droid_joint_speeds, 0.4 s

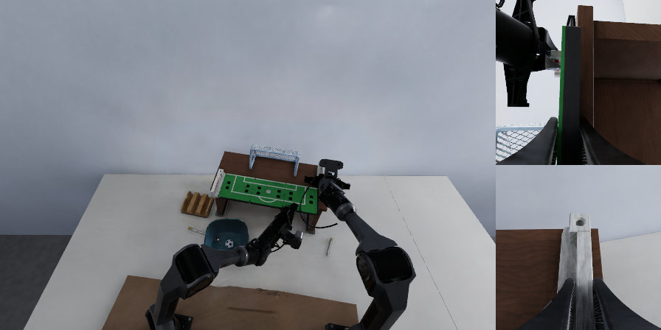R joints 13 103 -77 -52 22 63, 520 -241 246, 81 -11 -58, -14 -99 0, 12. L joints -47 114 -61 -23 -50 105, 382 -116 222, 81 -59 0, 1 0 -100, 14. Camera -93 33 987, 66 4 -75, 7 -100 1

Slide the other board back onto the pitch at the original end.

[-0.01, 0.00, 0.00, 0.01, -0.01, -0.02, 1.00, 0.00, 0.00, 0.00, 0.00, -0.01, 0.00, 1.00]
